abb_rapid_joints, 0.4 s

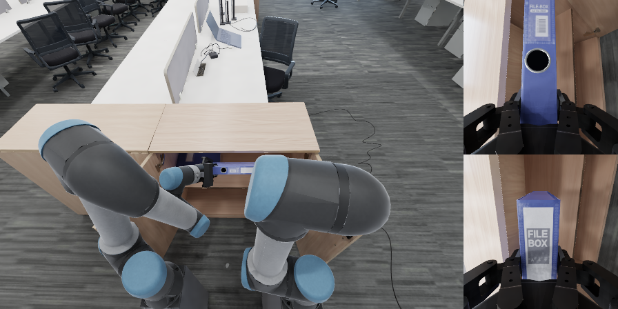R joints -190 -84 151 -198 -76 83, 453 -129 432, 67 13 -73, -74 0 -67, 35. L joints -217 -77 151 -212 -89 63, 448 84 435, 61 -44 -66, -74 -1 -67, 35. Camera -126 -38 1229, 64 4 -76, 3 -100 -3
T_ROB_R: MoveAbsJ [-189.5,-84.5,151.3,-197.6,-76.0,82.7], vmax, fine, tool0;
T_ROB_R: g_MoveTo 34.7;
T_ROB_L: MoveAbsJ [-217.5,-76.9,150.7,-212.0,-88.9,62.9], vmax, fine, tool0;
T_ROB_L: g_MoveTo 34.6;

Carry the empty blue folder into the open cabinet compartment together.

T_ROB_R: MoveAbsJ [-193.3,-44.9,147.3,-239.6,-72.2,80.9], vmax, fine, tool0;
T_ROB_R: g_MoveTo 0.0;
T_ROB_L: MoveAbsJ [-218.3,-41.2,142.3,-245.1,-85.3,66.0], vmax, fine, tool0;
T_ROB_L: g_MoveTo 0.0;
